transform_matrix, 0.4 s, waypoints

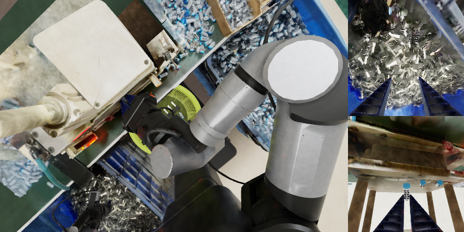R 399 -93 185, 66 15 -73, -23 97 0, 12. L 128 451 -134, -5 5 -100, -71 -71 0, 54. Camera 324 -236 756, -13 12 -99, -68 -73 0
right matrix: -0.714 -0.226 0.662 0.399 -0.165 0.974 0.155 -0.093 -0.680 0.002 -0.733 0.185; gripper: 0.012
left matrix: 0.704 -0.709 -0.047 0.128 -0.707 -0.705 0.053 0.451 -0.070 -0.004 -0.998 -0.134; gripper: 0.054

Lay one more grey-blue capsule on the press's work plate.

right matrix: -0.675 -0.224 0.703 0.420 -0.154 0.975 0.163 -0.092 -0.722 0.002 -0.692 0.176; gripper: 0.000
left matrix: 0.704 -0.709 -0.046 0.128 -0.707 -0.706 0.051 0.451 -0.069 -0.003 -0.998 -0.134; gripper: 0.055
